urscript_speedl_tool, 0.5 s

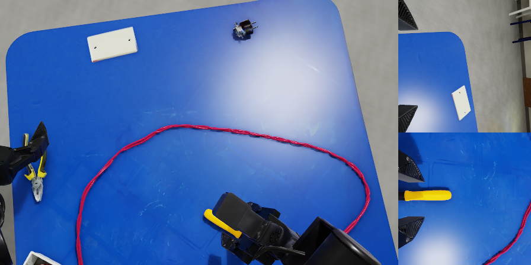R 75 950 36, -30 93 21, 56 -1 83, 53. L -367 895 244, 7 61 79, 100 0 -9, 103. Camera 1028, 0 97 24, 100 0 0

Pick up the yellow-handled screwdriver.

speedl(in_tool([-0.002, -0.028, 0.004, 0.03, -0.03, -0.03]), a=5) # right
rq_move(127) # right
speedl(in_tool([0.000, 0.000, 0.000, 0.00, 0.00, 0.00]), a=5) # left
rq_move(0) # left
